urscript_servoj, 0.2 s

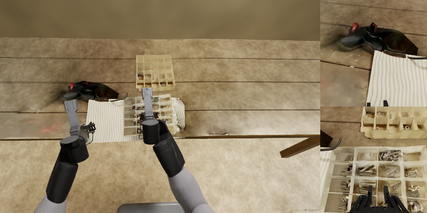R joints 33 -11 -27 -81 50 60 -60, 584 18 75, 68 5 -73, 6 -100 -1, 21. L joints -15 29 12 -107 -79 56 63, 525 309 63, 67 16 -73, 24 -97 0, 25. Camera 157 7 858, 51 -5 -86, -3 -100 4
servoj([0.5757, -0.1886, -0.4765, -1.4080, 0.8795, 1.0557, -1.0499]) # right
rq_move(178) # right
servoj([-0.2674, 0.5100, 0.2109, -1.8672, -1.3796, 0.9694, 1.1065]) # left
rq_move(163) # left

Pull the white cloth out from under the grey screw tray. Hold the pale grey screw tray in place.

servoj([0.6731, -0.1900, -0.4723, -1.2644, 0.9976, 1.0662, -1.0983]) # right
rq_move(184) # right
servoj([-0.3292, 0.5139, 0.2553, -1.7463, -1.3335, 0.9546, 1.0271]) # left
rq_move(164) # left
